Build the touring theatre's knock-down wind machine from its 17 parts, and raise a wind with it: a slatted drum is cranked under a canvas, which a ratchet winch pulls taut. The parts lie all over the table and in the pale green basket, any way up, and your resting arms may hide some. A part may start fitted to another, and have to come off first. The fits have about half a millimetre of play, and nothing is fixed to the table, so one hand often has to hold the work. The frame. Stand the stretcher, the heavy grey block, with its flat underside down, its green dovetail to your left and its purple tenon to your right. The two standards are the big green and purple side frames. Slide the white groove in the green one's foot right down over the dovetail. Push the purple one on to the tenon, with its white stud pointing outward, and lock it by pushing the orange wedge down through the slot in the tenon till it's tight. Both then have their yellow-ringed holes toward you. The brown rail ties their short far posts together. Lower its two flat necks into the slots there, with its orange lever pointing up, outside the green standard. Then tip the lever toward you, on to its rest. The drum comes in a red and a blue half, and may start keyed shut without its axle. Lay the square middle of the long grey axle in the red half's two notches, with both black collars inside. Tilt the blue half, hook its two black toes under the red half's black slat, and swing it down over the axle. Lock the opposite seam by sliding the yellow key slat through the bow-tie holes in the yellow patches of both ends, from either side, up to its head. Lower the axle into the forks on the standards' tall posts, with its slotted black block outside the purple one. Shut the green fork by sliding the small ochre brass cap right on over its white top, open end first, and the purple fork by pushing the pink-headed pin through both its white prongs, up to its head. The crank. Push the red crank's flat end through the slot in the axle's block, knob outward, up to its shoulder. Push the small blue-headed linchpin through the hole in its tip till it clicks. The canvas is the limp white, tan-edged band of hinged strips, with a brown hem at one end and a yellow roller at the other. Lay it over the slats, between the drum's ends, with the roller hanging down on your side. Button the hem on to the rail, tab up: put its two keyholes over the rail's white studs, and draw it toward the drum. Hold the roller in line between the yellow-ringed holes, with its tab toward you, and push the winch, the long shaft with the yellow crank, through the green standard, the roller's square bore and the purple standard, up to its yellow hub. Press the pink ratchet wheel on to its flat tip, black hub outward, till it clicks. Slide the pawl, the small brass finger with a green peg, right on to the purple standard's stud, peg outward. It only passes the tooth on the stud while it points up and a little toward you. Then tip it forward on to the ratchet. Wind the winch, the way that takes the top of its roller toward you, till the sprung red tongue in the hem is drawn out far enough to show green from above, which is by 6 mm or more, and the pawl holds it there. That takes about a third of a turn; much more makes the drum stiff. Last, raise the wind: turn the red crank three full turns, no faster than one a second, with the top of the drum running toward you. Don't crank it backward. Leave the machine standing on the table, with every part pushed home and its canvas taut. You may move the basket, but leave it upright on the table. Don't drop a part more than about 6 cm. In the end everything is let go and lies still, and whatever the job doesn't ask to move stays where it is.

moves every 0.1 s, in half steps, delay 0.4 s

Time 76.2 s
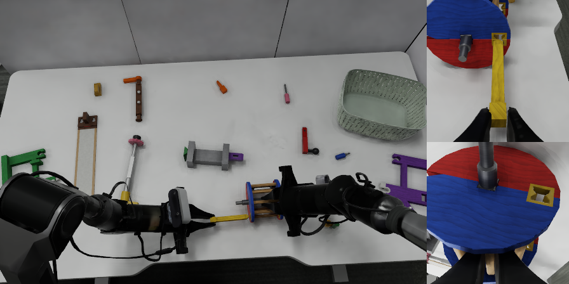C564 R528702307448583521507529404007 L498709299586550508508501400011

R505514493
R505514493
R505516493
R505516493
R505514493 L504500499
R505516493 L508498501
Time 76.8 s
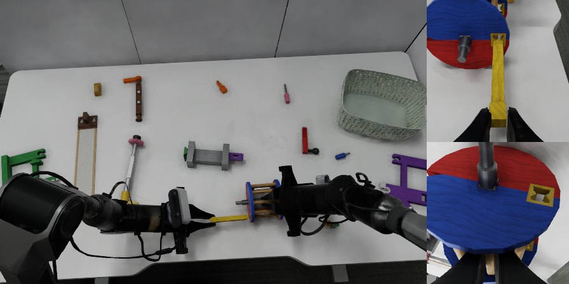C564 R528702307448583521507529404007 L498709299586550508508501400011

R505516493 L511498501
R505514493 L514500501
R505514493 L515498503
R505516493 L514498507
R505516493 L500500500500500500490
R505516493
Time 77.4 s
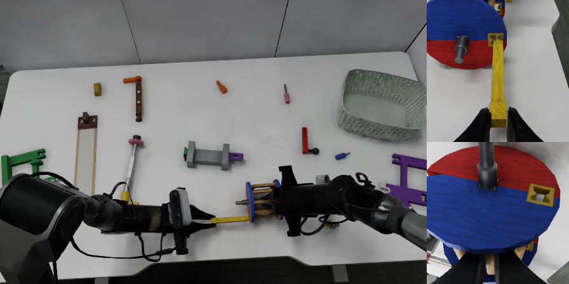C564 R528702307448583521507529404007 L499709299586551507507502400011

R505514493
R505514493
R505516493 L501502502
R505516493 L503502500
R505516493 L503504500
R505514493 L506504500
R505514493 L508506501
R505516493 L508506501
R505516493 L507508499
R505514493 L506508500
R505516493 L503508500
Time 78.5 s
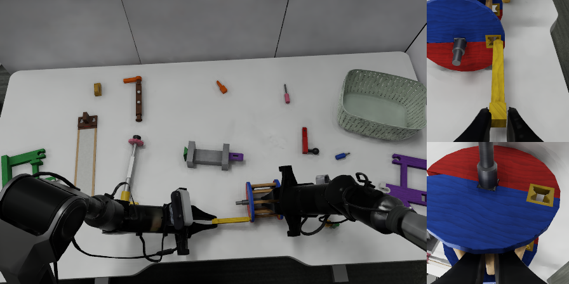C564 R528702307448583521507529404007 L499709299586551507506503400011

R505516493 L503508500
R505516493 L504506499
R505514493 L507504499
R505516493 L508504501
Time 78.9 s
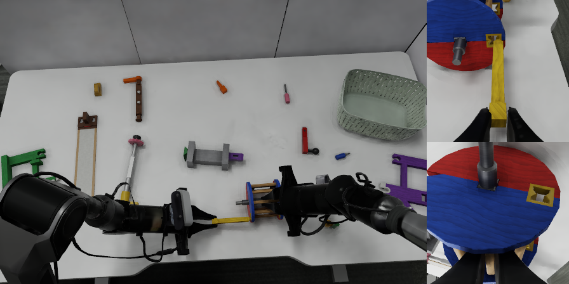C564 R528702307448583521507529404007 L499710299586551507506503400011

R505516493 L507504499
R505514493 L506504500
R505516493 L506504500
R505516493 L500500500500500500490
R505514493
R505516493
R505516493
R505514493
R505514493
